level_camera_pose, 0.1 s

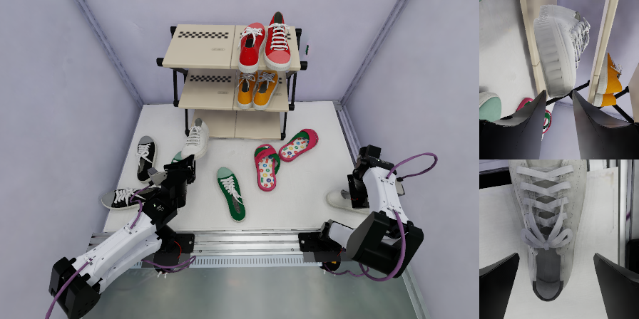R 447 762 269, 49 87 -9, -14 -2 -99, 87. L -196 668 387, -12 26 96, 3 -96 27, 29. Camera 849, -1 86 50, 100 1 0
R612691317549587491486498401087 L451667347488526596503404527029

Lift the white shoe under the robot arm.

R616698319549587495489500401088 L453669355495517598501401517000
